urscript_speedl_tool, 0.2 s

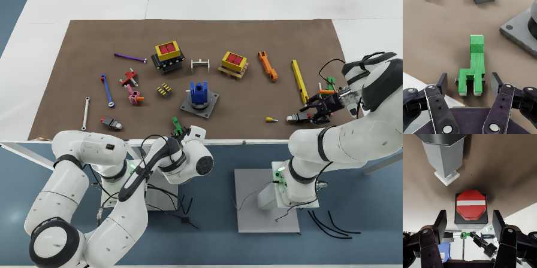R 465 952 532, -71 70 -7, 9 -1 -100, 62. L -123 964 460, -34 65 68, 89 0 45, 63. Camera 982, -2 91 42, 100 2 0

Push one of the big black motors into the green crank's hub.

speedl(in_tool([0.004, 0.000, -0.004, 0.01, 0.01, 0.01]), a=5) # right
rq_move(194) # right
speedl(in_tool([0.000, 0.000, 0.000, 0.00, 0.00, 0.00]), a=5) # left
rq_move(192) # left
